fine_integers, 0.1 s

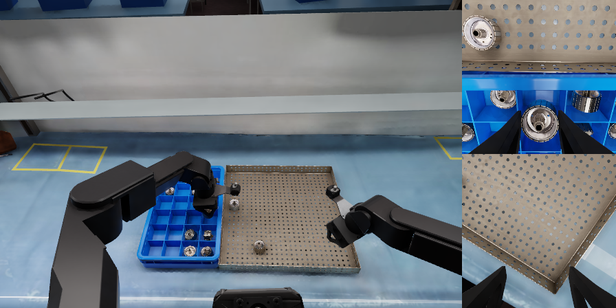R 414 -254 140, 29 16 -94, 50 -86 1, 60. L 544 106 79, 0 -9 -100, -100 3 -1, 35. Camera -20 20 843, 73 2 -68, 0 -100 -3
41399,-25394,13968,-29105,-7898,-5064,5964,54351,10603,7934,21497,-22052,1031,3451

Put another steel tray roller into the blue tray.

41401,-25400,13961,-29122,-7888,-5063,6032,54152,10486,6009,21482,-22025,1008,0
